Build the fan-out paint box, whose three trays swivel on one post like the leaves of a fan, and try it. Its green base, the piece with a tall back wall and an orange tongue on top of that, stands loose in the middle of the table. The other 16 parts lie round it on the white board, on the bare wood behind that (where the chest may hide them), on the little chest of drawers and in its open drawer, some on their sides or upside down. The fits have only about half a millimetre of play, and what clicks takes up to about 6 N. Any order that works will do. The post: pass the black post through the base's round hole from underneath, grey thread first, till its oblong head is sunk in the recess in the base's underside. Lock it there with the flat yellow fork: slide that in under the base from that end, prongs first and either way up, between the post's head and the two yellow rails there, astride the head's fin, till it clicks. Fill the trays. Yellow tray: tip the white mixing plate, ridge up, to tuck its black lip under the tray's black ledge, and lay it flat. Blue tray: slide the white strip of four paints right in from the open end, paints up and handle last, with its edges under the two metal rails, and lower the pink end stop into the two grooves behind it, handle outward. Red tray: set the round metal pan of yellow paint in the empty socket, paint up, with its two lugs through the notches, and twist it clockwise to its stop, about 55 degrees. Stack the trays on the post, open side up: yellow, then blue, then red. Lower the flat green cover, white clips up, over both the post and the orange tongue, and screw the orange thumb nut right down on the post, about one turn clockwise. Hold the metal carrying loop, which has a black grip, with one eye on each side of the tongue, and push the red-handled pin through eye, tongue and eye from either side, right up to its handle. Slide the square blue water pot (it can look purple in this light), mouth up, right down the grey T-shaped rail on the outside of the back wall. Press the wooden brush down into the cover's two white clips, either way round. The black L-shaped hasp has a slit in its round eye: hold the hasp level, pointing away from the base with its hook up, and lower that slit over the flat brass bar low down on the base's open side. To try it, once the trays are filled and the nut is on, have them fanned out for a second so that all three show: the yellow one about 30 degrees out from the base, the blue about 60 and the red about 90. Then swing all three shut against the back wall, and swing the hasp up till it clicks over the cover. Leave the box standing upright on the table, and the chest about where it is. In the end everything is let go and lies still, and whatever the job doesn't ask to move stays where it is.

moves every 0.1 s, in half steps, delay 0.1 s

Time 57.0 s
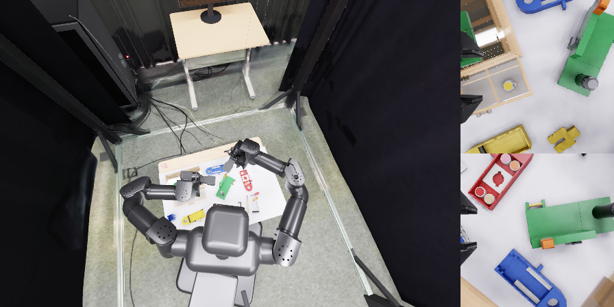C567 R511787347496600494418500557029e577711298 L453784306503599489492489401043e386728286

L504496496469496511500
L504498496471494511500
L504498496471494511500
L504498496469494513500
L509502493469494513500
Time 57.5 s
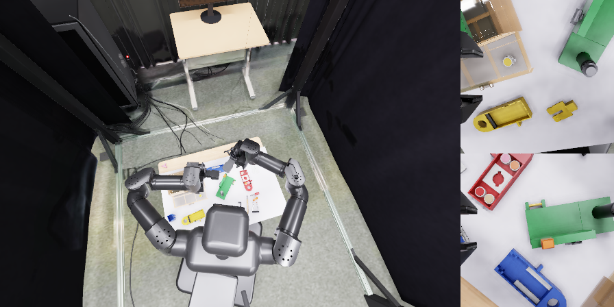C567 R511787347496600494417500557029e577711298 L455783303495592460498460408043e393722295

L513504487471492513500
L513510487485494509500
L507506495501494506500
L509508487507492507500e533406531
L515506485513488509500e547388537
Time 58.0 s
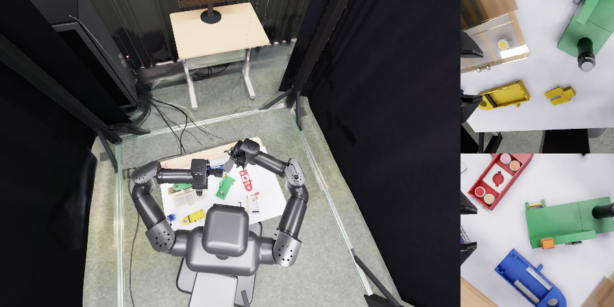C567 R511787347496600494417500556029e577711298 L457786301492585449504449414043e401717301

L522506478515486510500e551400533
L525504470515484510500e551418529
L523498474513486507500e542432520
L525498474513484507500e536456518
L526502478513484507500e531472513
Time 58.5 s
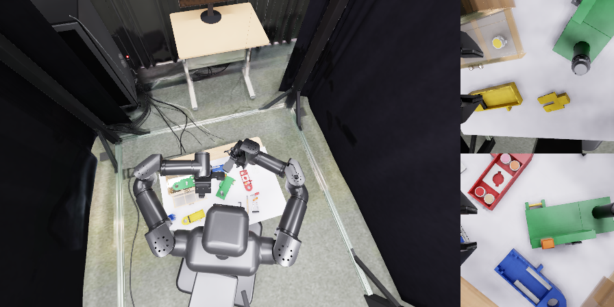C567 R511787347496600494417500556029e577711298 L461788296491589455513456411043e407705305

L524506480513486507500
L520510484512488505500
L515512485510490505500
L513514485510490505500e526448503
L513514485510490505500e528446503
